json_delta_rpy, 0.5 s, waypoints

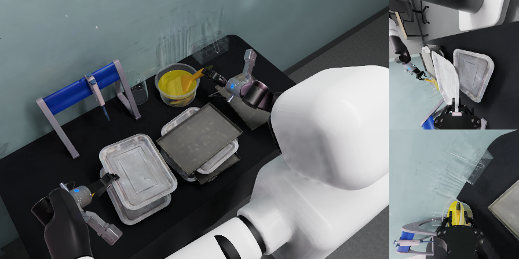R 608 -165 134, 92 8 -39, -30 -50 -81, 37. L 418 340 138, 31 -70 -65, 4 69 -72, 8. Camera -82 375 1103, 44 -31 -84, -57 -82 0

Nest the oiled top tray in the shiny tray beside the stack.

{"right": {"position": {"x": -22.8, "y": -2.3, "z": 6.9}, "rotation": {"roll": 0.1, "pitch": 0.2, "yaw": 0.0}, "grip": 0.55}, "left": {"position": {"x": 4.5, "y": 17.0, "z": -34.2}, "rotation": {"roll": -0.1, "pitch": 0.0, "yaw": -0.4}, "grip": 0.00}}
